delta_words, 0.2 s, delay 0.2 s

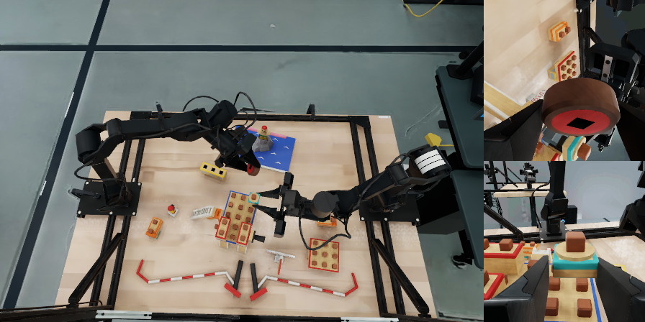R 48 829 259, -97 7 22, 22 -2 97, 31. L 27 809 357, 74 48 -47, 49 -86 -12, 52. Camera 1034, 0 91 42, 100 0 0

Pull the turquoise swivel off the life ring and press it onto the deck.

R left 1 down 21 away 8 cw 1 tipleft 1 close 31 L left 1 down 3 away 1 tipaway 0 close 41
